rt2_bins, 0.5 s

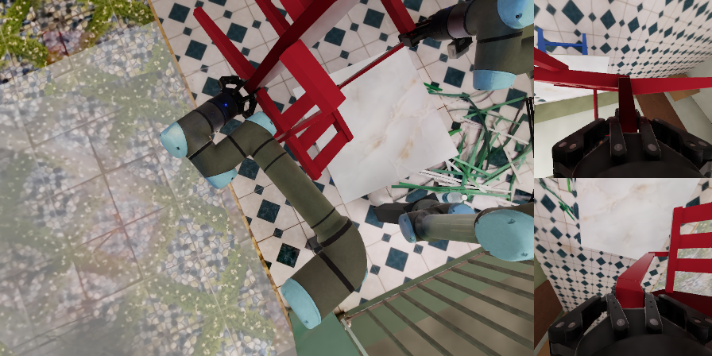R 646 -183 466, 49 4 -87, -21 97 -7, 45. L 690 317 458, 40 -80 -46, 91 27 32, 32. Camera 349 422 1197, 9 -4 -99, -41 -91 0

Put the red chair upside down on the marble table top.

0 123 115 124 131 115 118 239 141 113 139 136 103 118 254
